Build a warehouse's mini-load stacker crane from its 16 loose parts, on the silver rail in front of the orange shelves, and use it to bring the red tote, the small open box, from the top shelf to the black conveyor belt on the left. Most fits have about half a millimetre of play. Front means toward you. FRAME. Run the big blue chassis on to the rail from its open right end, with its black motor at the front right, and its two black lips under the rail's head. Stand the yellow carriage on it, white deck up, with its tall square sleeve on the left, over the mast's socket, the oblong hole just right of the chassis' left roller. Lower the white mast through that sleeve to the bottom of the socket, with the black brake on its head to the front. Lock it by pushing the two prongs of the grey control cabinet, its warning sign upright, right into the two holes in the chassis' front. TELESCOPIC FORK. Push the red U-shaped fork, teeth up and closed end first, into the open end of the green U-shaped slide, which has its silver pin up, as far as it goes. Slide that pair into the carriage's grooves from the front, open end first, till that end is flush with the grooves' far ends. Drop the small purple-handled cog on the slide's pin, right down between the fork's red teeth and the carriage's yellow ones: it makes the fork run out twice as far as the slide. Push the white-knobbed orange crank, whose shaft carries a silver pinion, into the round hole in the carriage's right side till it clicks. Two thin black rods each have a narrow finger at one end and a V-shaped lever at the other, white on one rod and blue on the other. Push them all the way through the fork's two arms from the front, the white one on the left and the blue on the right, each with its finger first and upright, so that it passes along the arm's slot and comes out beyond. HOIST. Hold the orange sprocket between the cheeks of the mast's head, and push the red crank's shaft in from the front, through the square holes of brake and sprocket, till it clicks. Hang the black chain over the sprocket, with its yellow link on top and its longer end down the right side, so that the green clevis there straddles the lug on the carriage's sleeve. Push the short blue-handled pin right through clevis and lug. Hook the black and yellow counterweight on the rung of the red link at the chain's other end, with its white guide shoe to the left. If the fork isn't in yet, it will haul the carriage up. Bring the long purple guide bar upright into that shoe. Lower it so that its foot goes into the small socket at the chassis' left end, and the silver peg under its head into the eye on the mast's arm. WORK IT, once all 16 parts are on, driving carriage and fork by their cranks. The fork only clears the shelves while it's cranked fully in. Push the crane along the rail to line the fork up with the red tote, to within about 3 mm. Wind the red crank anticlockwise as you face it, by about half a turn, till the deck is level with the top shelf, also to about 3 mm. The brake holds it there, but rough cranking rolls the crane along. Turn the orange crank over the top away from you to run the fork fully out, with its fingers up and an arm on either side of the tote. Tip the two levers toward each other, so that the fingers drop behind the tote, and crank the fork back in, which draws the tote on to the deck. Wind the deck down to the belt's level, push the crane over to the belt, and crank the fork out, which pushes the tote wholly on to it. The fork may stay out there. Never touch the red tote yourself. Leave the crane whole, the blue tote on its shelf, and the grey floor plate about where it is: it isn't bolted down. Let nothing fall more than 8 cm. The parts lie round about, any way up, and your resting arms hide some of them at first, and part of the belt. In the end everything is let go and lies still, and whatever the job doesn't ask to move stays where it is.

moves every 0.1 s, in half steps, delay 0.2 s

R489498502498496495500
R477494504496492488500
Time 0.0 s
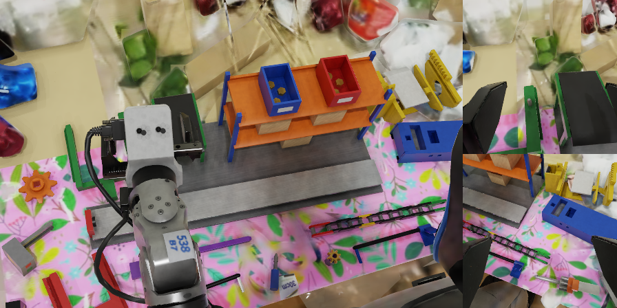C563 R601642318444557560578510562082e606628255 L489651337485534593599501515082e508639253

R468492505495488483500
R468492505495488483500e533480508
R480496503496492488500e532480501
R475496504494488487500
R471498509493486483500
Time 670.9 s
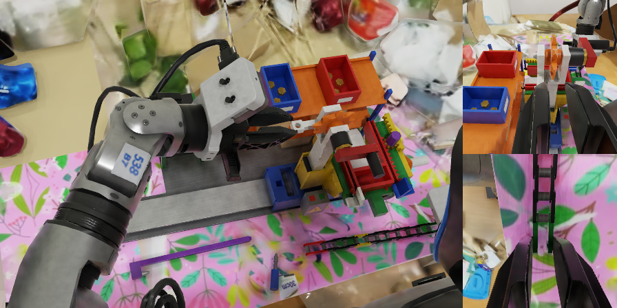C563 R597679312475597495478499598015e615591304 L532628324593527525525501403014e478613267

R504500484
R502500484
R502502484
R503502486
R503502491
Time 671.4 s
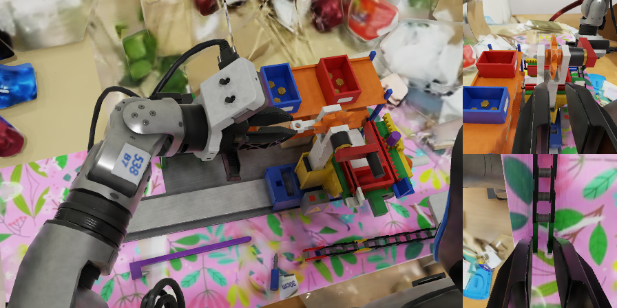C563 R597679310475597495478499598015e615590304 L532628324593527525525501403014e478613267

R503502491
R505502491
R505502491
R505502491
R505502491
R505500491
R502500494
R501500496
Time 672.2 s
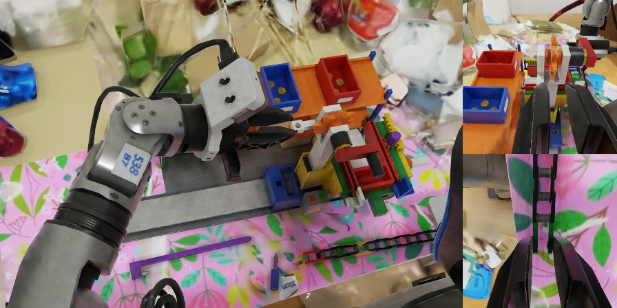C563 R597679310475597495478499598015e615590304 L532628324593527525525501403014e478613267

hold
hold
R499500497498500499521
R501500498498500499521
R501500498500500500513
hold
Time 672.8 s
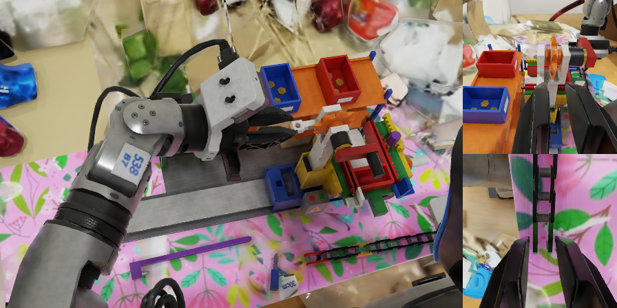C563 R597679309476597495478500598033e616590304 L532628324593527525525501403014e478613267

hold
hold
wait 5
R501496498 L503510492496500505500
R503490499 L505520487492500510500
R504486501 L507528481489500513500
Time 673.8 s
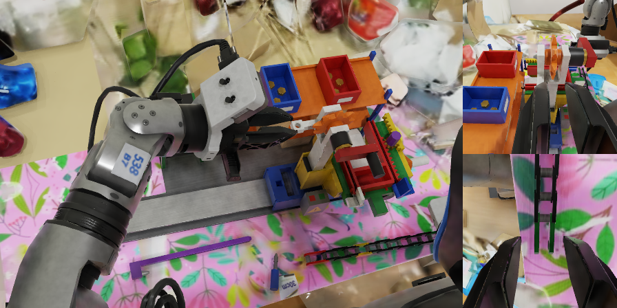C563 R597679309475597495478500598034e616590303 L532628324593528524525501403014e478612267

R503486503 L508534479486500514500
R502488501 L507530481487500512500
R502486501 L506532479486502514521
R502484501 L506534479488502515521
R504482501 L506534479490502516512
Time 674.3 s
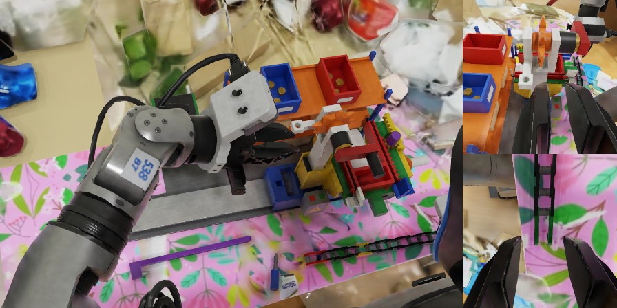C563 R598676309475597495478499598034e617587302 L533633320590538521525495403023e478611266

R504482499 L506534479490500516500
R504482499 L506534479489500517500
R503488499 L506534479491502518500
R500494500 L504534478493502519500
L504534478493502519500
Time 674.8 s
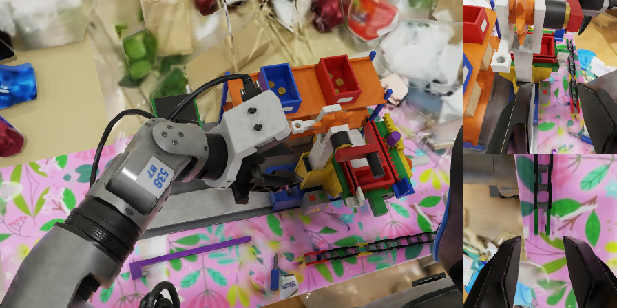C563 R599672310475597495478499598034e618585300 L535640315585549517525491404034e477611266

L504534478493502519500
L505532481493502519500
L506532479496502518500
L506532479496502518500
L506534477498502518500
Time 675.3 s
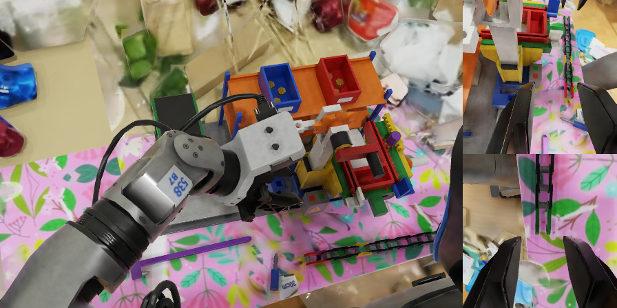C563 R599671310475597495478500598034e618584300 L536646311578560514525490404034e477611266

L504536476497502520500
L506532479497502520500
L505532481498504518500
L503530480498504518500
L503530480500504517500
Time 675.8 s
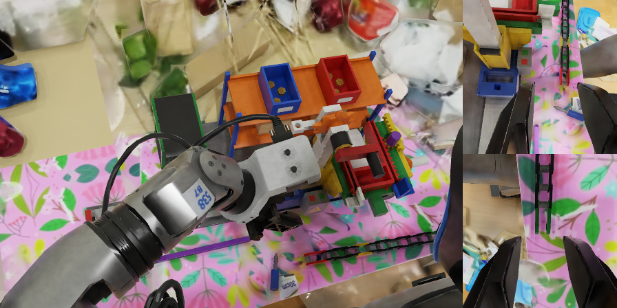C563 R599671310475597495478500598034e618584300 L537652307570570512525492403034e478611267

L502528482501502515500
L504526484501502515500
L504524484500502513500
L502520484498504510500
L500518487500502511500
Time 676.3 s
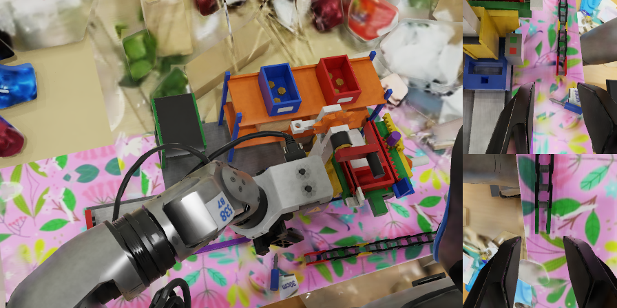C563 R599671310475597495478500598034e618584300 L537656304562578511524494403034e479612269

L502518488501502509500
L502516488503504510500
L502516490501504509500
L502514488501504509500
L503514491502502507500
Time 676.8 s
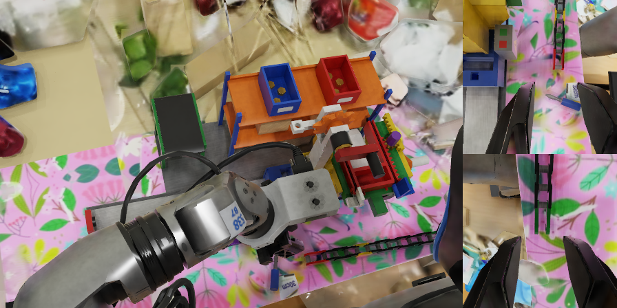C563 R599671310475597495478500598034e618584300 L538659302558581510522497403034e480613270

L502514490502502507500
L503514491502502507500
L502514488500502506500
L502514488500502506500
L502516490500502506500
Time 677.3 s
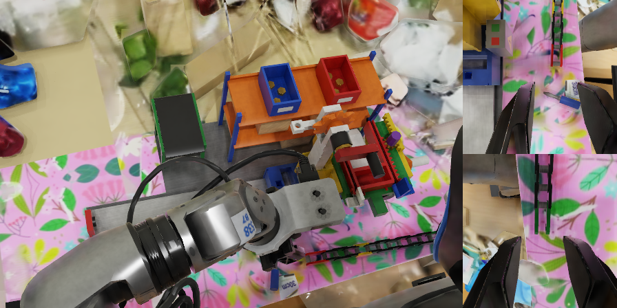C563 R599671310475597495478500598034e618584300 L538661301554583511522499402034e481614271

L502516488500504506500
L502516488502504507500
L502514488502502507500
L503510491
L501508492
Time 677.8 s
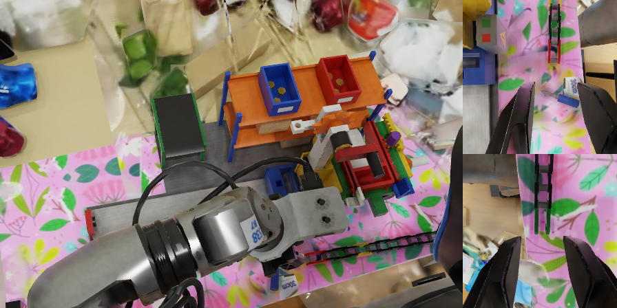C563 R599671310475597495478500598034e618584300 L538663300551585512521501402034e482615271

L500506494
L502506494
L502506494
L502506494
L500506494
L500506494
L502504494
L501504496
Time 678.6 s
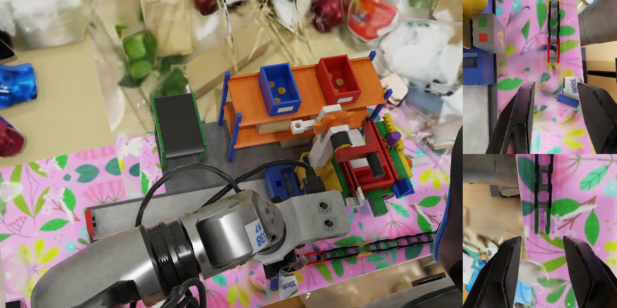C563 R599671310475597495478500598034e618584300 L538663299550586512521502402034e483616271

L501504496
L501504496
L501504496
L501504496
L501502496
L501504496
L501504496
L501502496
L501502496
L499504496
L501502496
L501502496
L501502496
L501502496
L501502496
L510516497
L517530500496500499500
L518540504
L515544505
L518544504498500499500
L518542504
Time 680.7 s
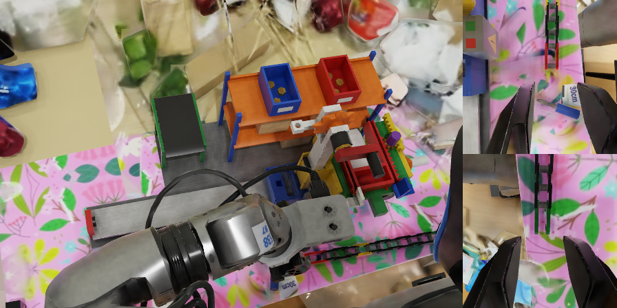C563 R599671310475597495478500598034e618584300 L541669299550586510521500402034e485619272

L509528503
L508524501
L511522500
L507518498
L509514499
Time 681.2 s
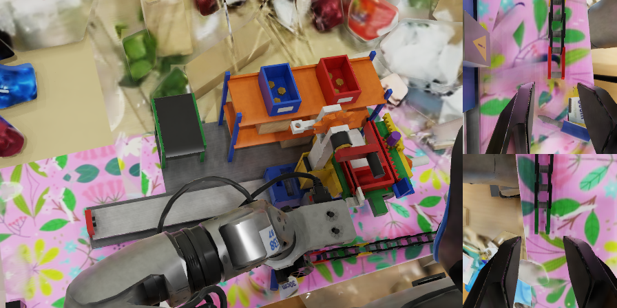C563 R599671310475597495478500598034e618584300 L544675300550586510521499402034e488622273

L506516500
L506518500
L509514499
L507514498
L507512498
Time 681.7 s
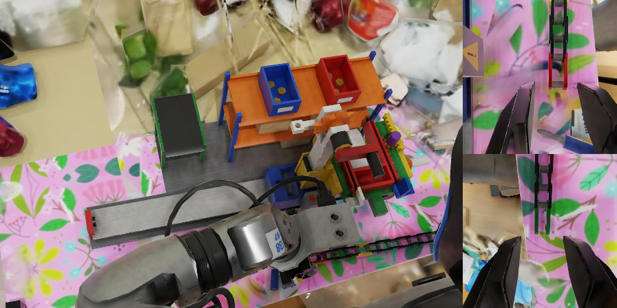C563 R599671310475597495478500598034e618584300 L546678301550586510521499402034e490623273

L508512496
L506508496
L503506497
L503504497
L503504497
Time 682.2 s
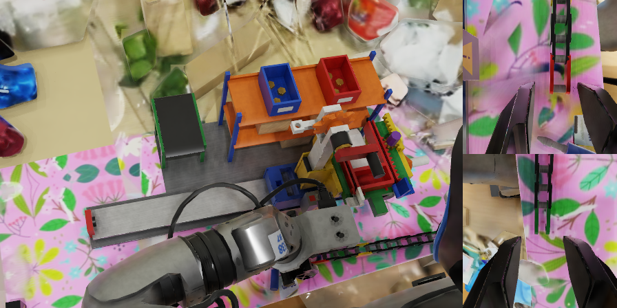C563 R599671310475597495478500598034e618584300 L546679301550586510521499402034e491624273

L501504496
L501504496
L502504494
L502504494
L502504494
L502504494
L502504494
L502504494
L499504496
L499504496
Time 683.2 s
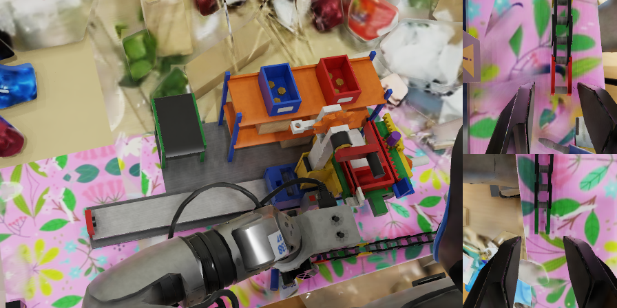C563 R599671310475597495478500598034e618584300 L547679301550586511521500402034e491624273

L499502496497500501472
L498504495497500501472
L498504493497500501484
L500502494498500499492
L500502494498500499492
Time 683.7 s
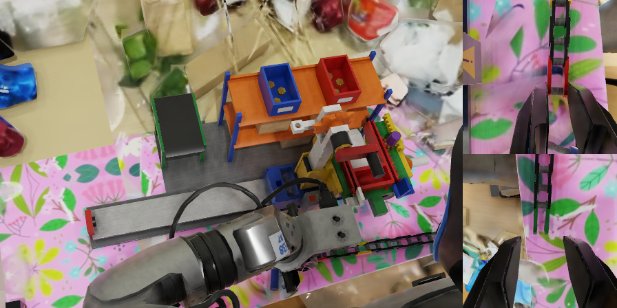C563 R599671310475597495478500598034e618584300 L547679301550586511521500402015e491624273

L502502494496500499492
L500502494
L500502494
L500502494
L500502494
L500502494
L500502494
L499502496
L499502496
L499502496
R493488514510488502500 L499492496
R485476529521476501500 L499482496
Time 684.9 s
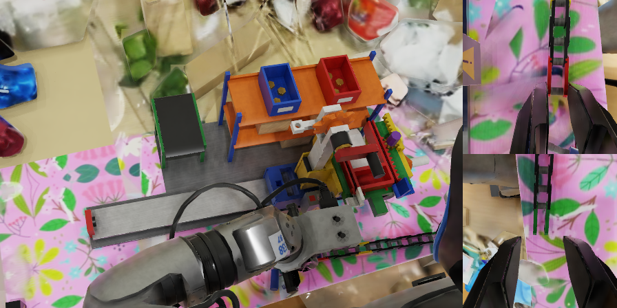C563 R599671310475597495478500598034e619583300 L547679301551585511521500402015e491624273

R482470532529466502500 L505468498500500494490
R482472527531464503500 L515456505505500487490
R482474525530464505500 L520452509507500481490
R480476527530464505500 L520452509508500479490
R480476525530464505500 L520452509506500477490
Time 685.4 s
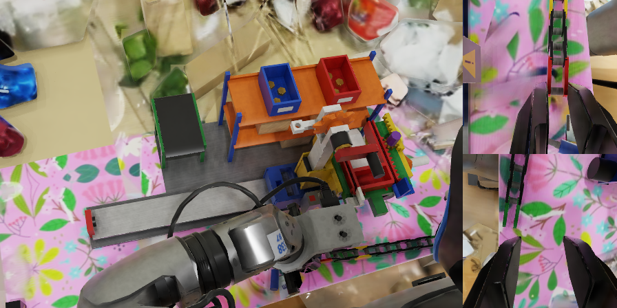C563 R596666316474596508458481589034e619581298 L548675300554583510521498402015e490623272

R478476524532464505500 L523448508506500477490
R479476522532464505500 L523448508506500477490
R477476522532464505500 L523448508508500477490
R478476520530466505540 L520452509508500479490
R481478518528468504540 L520452509507502481490
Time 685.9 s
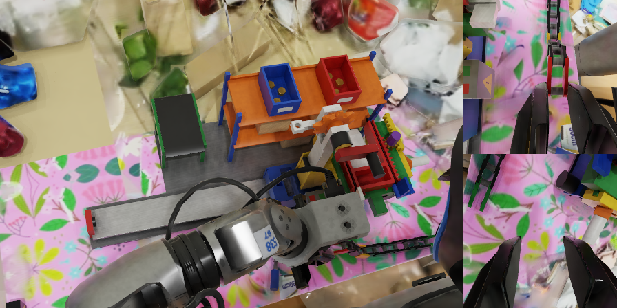C563 R593661322467592522438461568034e620579296 L551666301565575513521498402015e488623271

R484484514522476504532 L516462508505502485490
R486484514522476504512 L514462507506500483490
R486484516524474504500 L514460507506500483490
R489486513520476503500 L514462507506500483490
R489486513523476502500 L516458508506500483490
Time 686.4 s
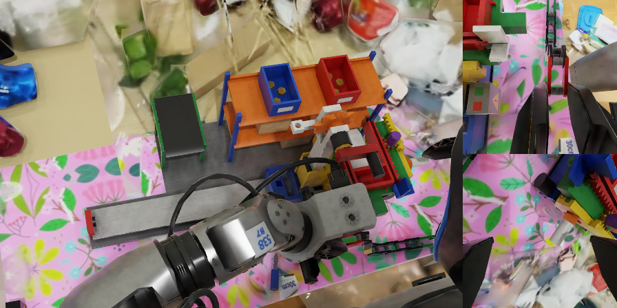C563 R589658325459586530428449547080e621578295 L554660301573567514521498402015e486622269

R488484515525474503500 L517452511509500482490
R489486513522478504500 L516458508508500484490
R490486511520478503500 L516460508508500484490
R491486514523476502500 L516458508507500481490
R491488512521478501500 L512462507506500483490
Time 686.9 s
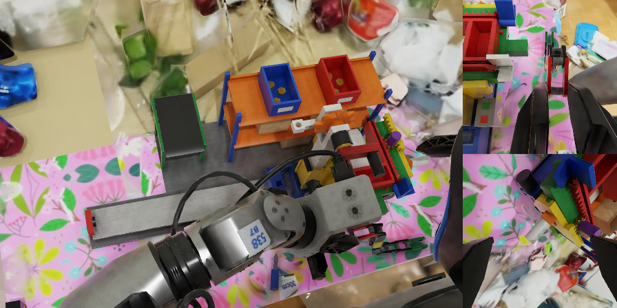C563 R587655328451580535423442525080e621578295 L556654302579560516521498402015e486622268

R491488512523476502500 L512460507506500483490
R490488511523476502500 L513460505508500484490
R490490509523476502500 L515460505507500486490
R491490507520478503500 L513462505507500486490
R491492507518480502500 L512464507505500485490
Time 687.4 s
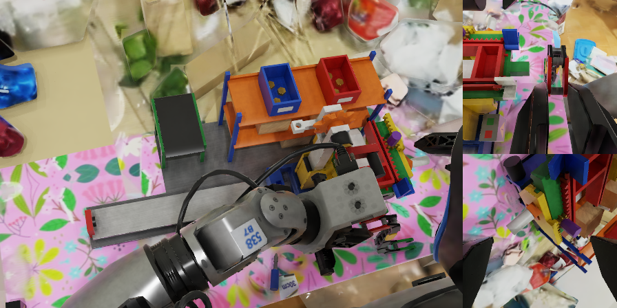C563 R585652330444573538421439502080e621579295 L558649302584552517521498402015e486623268

R492492505516482502500 L511464506505500485490
R494494506516484502500e504508495 L511466506505500487490
R496494505515484501500 L511468504506502489490
R490488511516484502500 L511470504506502489490
R488482515518486502500 L509470503506502489490
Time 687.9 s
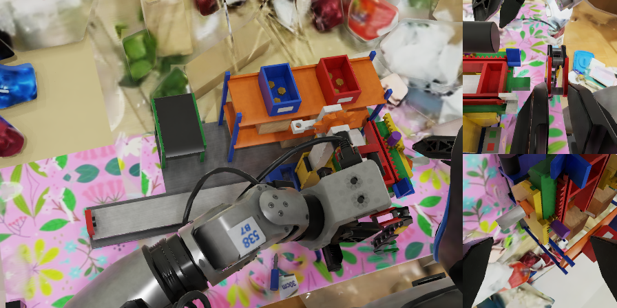C563 R584652330438569538423438486080e621580295 L560644303587546518522498402015e486623267

R493490508514488503500 L509470505506500489490
R494492506512488502500 L509472503506500489490
R496494505510490502500 L509474503506500489490
R496496505508492501500 L508476503505500491490
R497496503508492501500 L507476505505500491490
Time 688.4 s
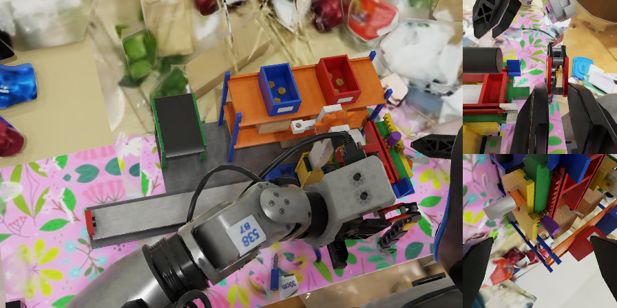C563 R582650332434564539425439473080e621581295 L561641303589542518521498402015e486623267

R497496503508490501500 L507476505503500491490
R497496503510490502500 L507474505504500489490
R497496503510490502500 L507474505505500491490
R497496503510490502500 L507474505505500491490
R497494503510490502500 L508474503505500491490
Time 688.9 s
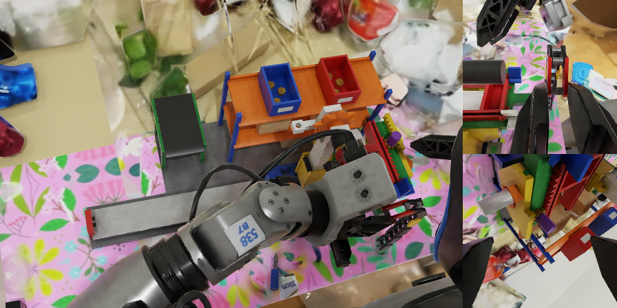C563 R581649332431561538428440465080e621581296 L562639304590538519522498402015e486623267

R497496503510490502500 L508474503505500491490
R497496503508492501500 L508476503505500491490
R497498501504494499500 L505480504505500493490
L505482504505500493490
L505484504504500495490
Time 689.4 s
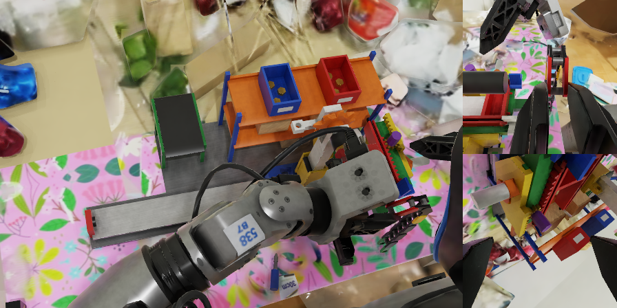C563 R580649333428559537430442458080e621582296 L562638304591536519522498402015e486624267

L503484503504500495490
L503486503
L503486503
L503486503
L503486503
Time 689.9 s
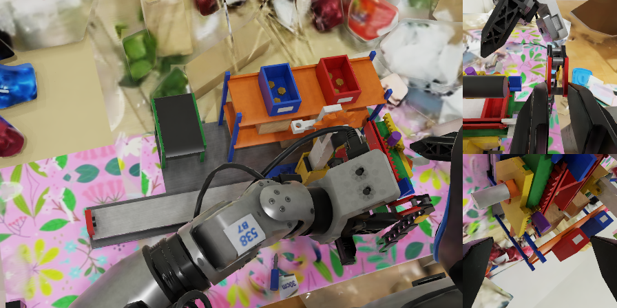C563 R580649333428559537431442457080e621582296 L563637304592535519521498402015e486624267

L503486503
L503488503
L501488503
L501490503
L504488501
L504490501
L502490501
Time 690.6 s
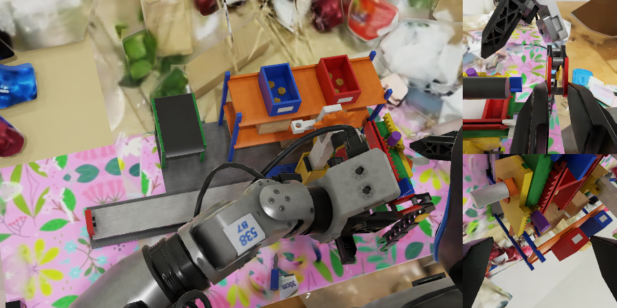C563 R580649333428559537431442457080e621582297 L563637304592535520522498402015e486623267

L501490503
L502490501
L504490501
L504490501
L501492503
L501492503
L502492501
L501492503
L501492503
L504490501
R497498503508492501500 L501480504
R494494504516484504500 L500468506
R494494504520480503500 L500460506503502499490
R495494502521478501500 L500458506502502501490
R492492504523478502500 L498460506
R493494502523478502500 L498462506502500501490
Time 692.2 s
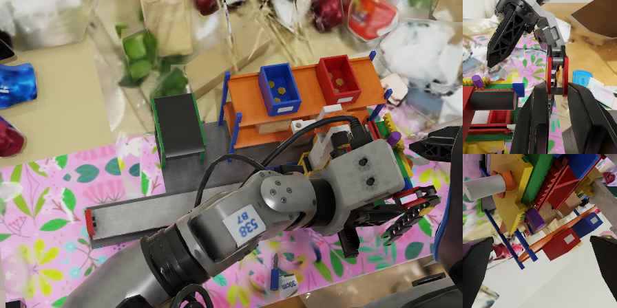C563 R579648333423554534437446444080e620584298 L562632305592535519521498402015e486622270

R495494502518482502500 L498462506502500501490
R497496503516484502500 L497460508503500503490
R497496503515484501500 L497460509
R496496501515484501500 L495462509501500503490
R497496501515488501500 L495466509
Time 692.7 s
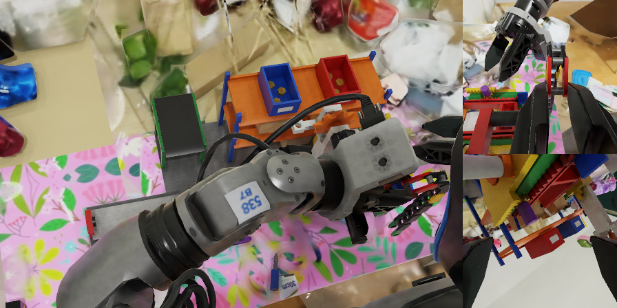C563 R577646334418549529447453429080e619586299 L562624306591536518520499402015e486618274

R498498499512490502500 L496466511501498503490
R497498501510490502500 L495466513
R497498501510490502500 L493464514501498504490
R499498502511492500500 L493462514
R500498500511492500500 L492462516501498504490
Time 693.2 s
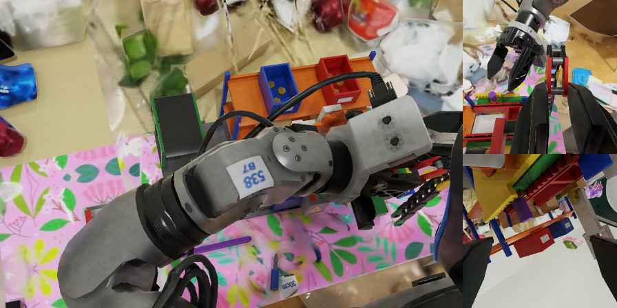C563 R576646334414545525455459421080e619587300 L561618307590539518519500402015e487613279

R498498499510490502500 L492462516
R498498499510490502500 L492464516501496503490
R499498502510492502500 L492462516501496503490
R499498502510492502500 L491462518501498504490
R498498499508492501500 L491462520
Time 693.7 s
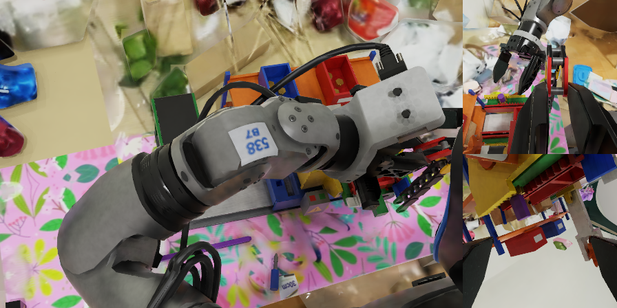C563 R576645334412543522461464415080e618589301 L560611309589542518519501402015e487607283

R498498499508492501500 L491462518499498502490
R498498499510490502500 L491462518501496503490
R499498502511490500500 L491460518501496504490
R499498502511492500500 L489460517
R500500500508494501500 L492468516
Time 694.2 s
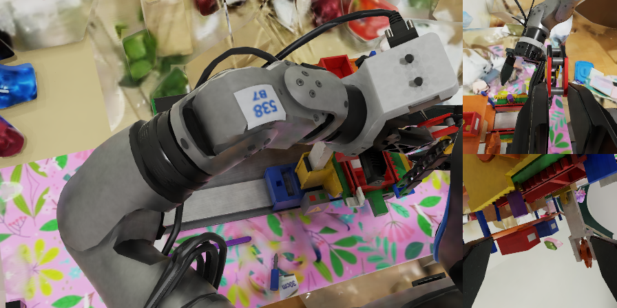C563 R575645333411541518468469411080e618590301 L559604312587546518519502402015e488600286

R500498500508494501500 L490468516501498503490
R500498500508492501500 L489466519
R500498500508492501500 L487462523502496505490
R499500502510492502500 L487464525501494504490
R500500500510492502500 L487464525501494504490
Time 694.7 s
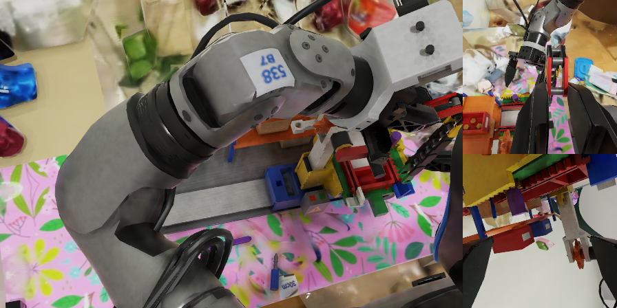C563 R574645333409539515473474407080e617592302 L557599314586549517518502402015e488593288

R500498500511490500500 L487466525501494504490
R500498500511490500500 L484466526502494505490
R500498500508494501500 L488472521503494503490
R499498502510494502500 L485476524502494505490
R500500500510492502500 L484476526502494507490
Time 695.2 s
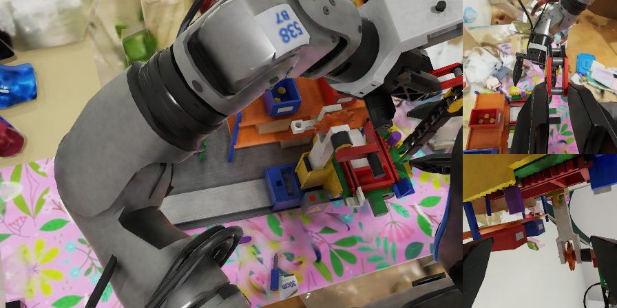C563 R574645333408538511480480404080e616593302 L555593317583553518519503402015e490586289

R498500499512488502500 L480472533502492507490
R498498499513488500500 L479474535502492507490
R500498500513490500500 L479472535502492505490
R500498500511490500500 L480474531504492506490
R499500497512490502500 L482490527505492504490
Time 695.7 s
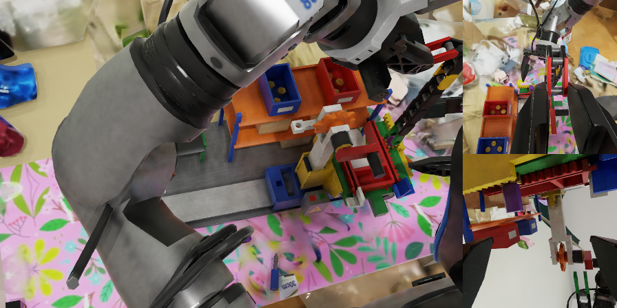C563 R573644332407536506488487402080e615596303 L552589321579558519521503402015e490581288

R501502496513490500500 L482506525505492504490
R501502496515488501500 L483514524503492503490
R499502496515488501500 L483516524504492506490
R499502496515488501500 L484516522505494504490
R501500496510492502500 L487508519506494502490
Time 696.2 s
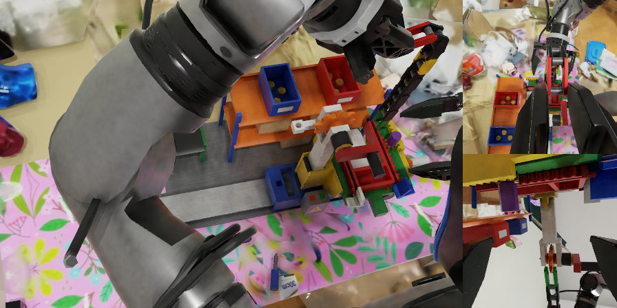C563 R572645330406535501497495400080e614598303 L549592326576562522525503403015e490580288

R502500501506496500500 L491510514506496502490
L494514511506496502490
L494520511506496500490
L494520511506496500490
L494516511506496500490
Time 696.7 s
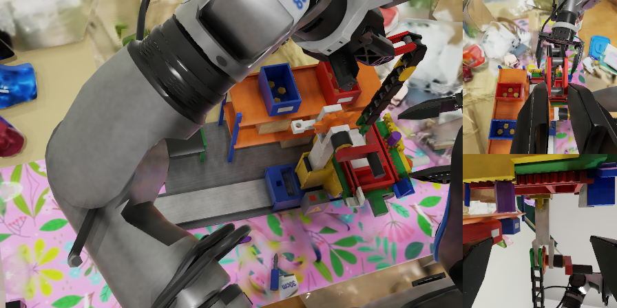C563 R572645330406534498501499400080e614599304 L547598327574564522526503404015e489583288

L494512511506496500490
L494510511506496500490
L496510511507496498490
L497508509507496498490
L497506509507496498490
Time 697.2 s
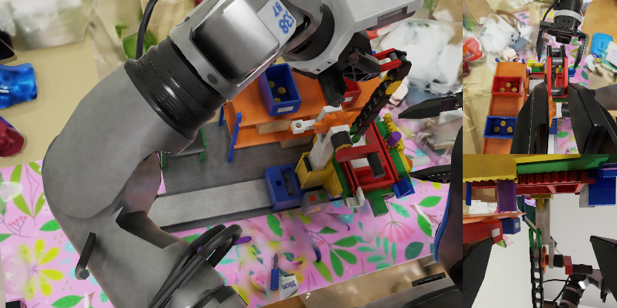C563 R572645330406535498501499400080e614599304 L546605327573564523527503404015e488587287

L497500509506498500490
L497500509506498500490
L497498509506498500490
L495500509505498498490
L494498511507496498490
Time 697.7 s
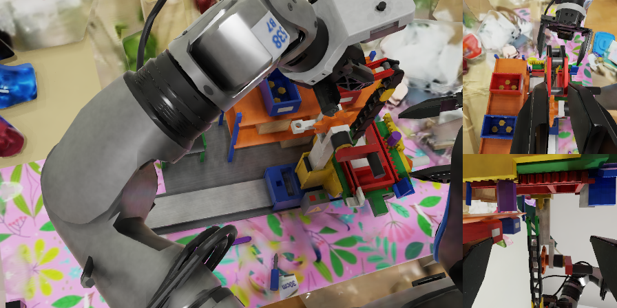C563 R572645330406535498501499400080e614599304 L546608327573564523527504404015e487590287

L495498509507496498490
L495496507506498500490
L495492509506498500490
L495494509506498500490
L495496509505498498490
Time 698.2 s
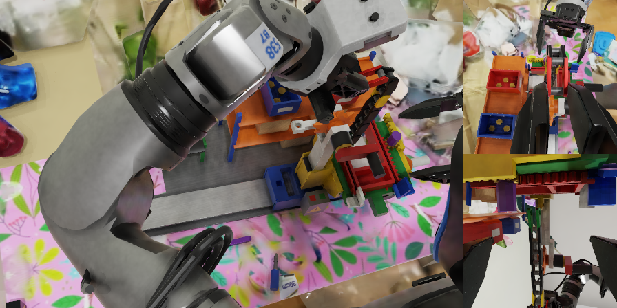C563 R572645330406535498501499400080e614599304 L546610327573564524528504404015e486591286

L495498509505498498490
L495498509507498498490
L495494507506498500490
L495492507506498500490
L495492509504496499490
